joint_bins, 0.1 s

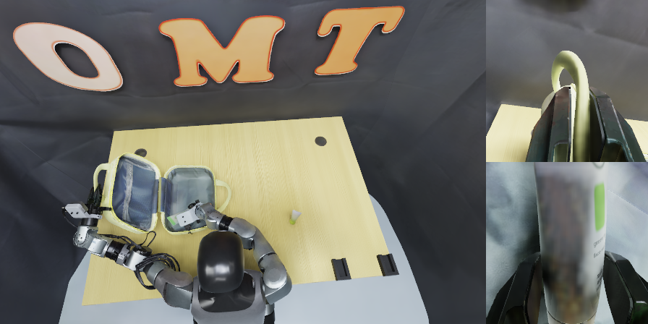R joints -91 8 71 52 3 25 39, 333 155 46, 32 46 -83, 82 31 49, 37. L joints -59 57 67 46 6 27 -70, 345 443 292, 97 -10 20, -14 -97 20, 9. Camera -84 -29 1156, 50 -3 -86, -5 -100 1

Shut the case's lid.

128 128 128 128 128 128 128 76 128 128 128 128 128 128 128 13
